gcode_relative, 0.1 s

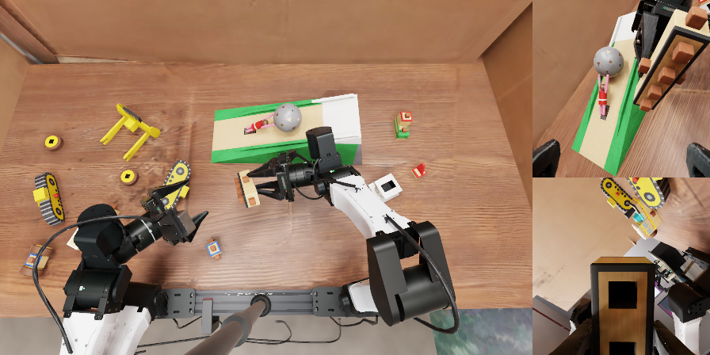R 273 -3 177, -10 98 -19, -69 -21 -69, 31. L 216 119 239, 62 -72 -30, -74 -43 -51, 75. Camera 53 -33 850, 33 0 -95, -1 -100 0

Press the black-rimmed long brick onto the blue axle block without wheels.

T1 G91 G1 X0.0 Y0.0 Z0.0 A0.0 B0.0 C0.0 S0.0
T2 G91 G1 X-4.7 Y-7.0 Z1.7 A0.3 B-2.4 C-2.7 S75.4
